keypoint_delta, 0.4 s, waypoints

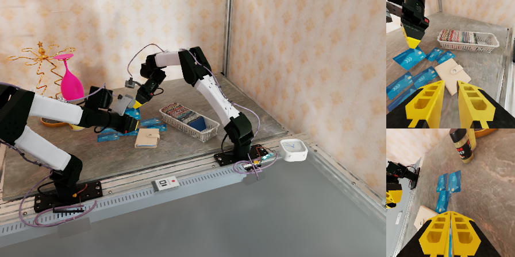R -248 619 1172, -57 59 -58, -26 54 80, 0. L -225 585 973, 51 52 68, 80 0 -60, 21. Camera 694, 0 53 85, 100 0 0

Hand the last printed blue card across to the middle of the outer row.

R495509498500500501502495493 L500500500504499498496499503
